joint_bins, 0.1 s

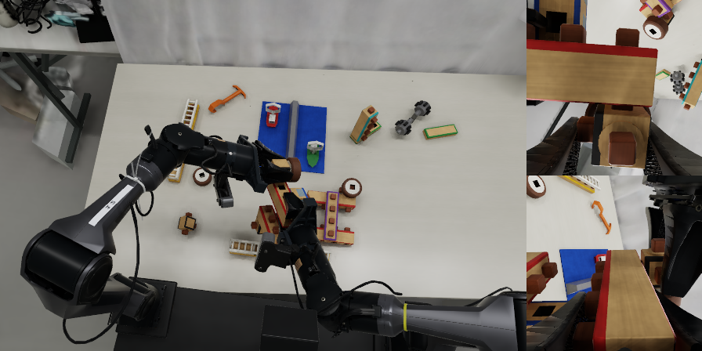R joints 88 81 -47 -77 57 37, 195 1 262, 84 34 -42, 49 -13 86, 43. L joints -19 87 -59 -71 58 -110, 269 19 279, 10 -89 -45, 83 33 -45, 43. Camera -38 35 950, 39 3 -92, 11 -99 2

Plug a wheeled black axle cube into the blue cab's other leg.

128 127 128 127 128 130 0 128 129 129 127 128 129 0
